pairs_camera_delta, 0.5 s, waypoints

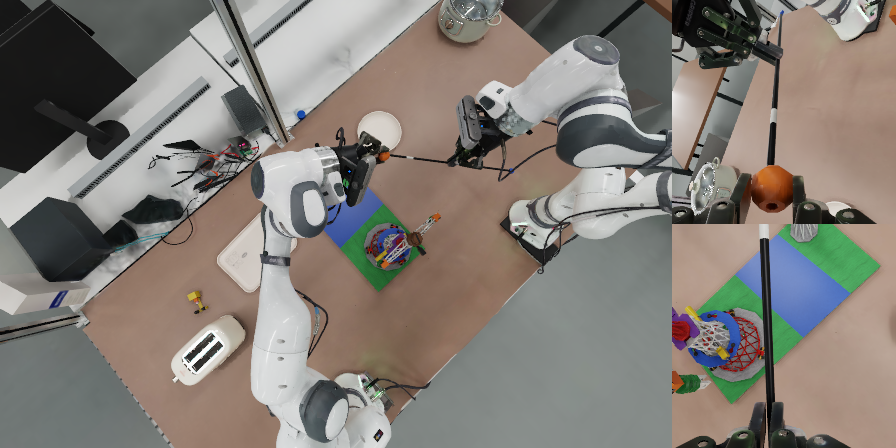R 328 -175 754, -26 30 92, -2 -95 31, 5. L 118 -182 714, 78 -28 56, -19 74 64, 28. Camera 1181, 0 -14 -99

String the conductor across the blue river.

R: position x=+3 y=+0 z=+1 rotation rx=-0.1 ry=+0.6 rz=+0.2 grip=-5 | L: position x=-1 y=+1 z=-4 rotation rx=+0.0 ry=-0.1 rz=+0.5 grip=-28
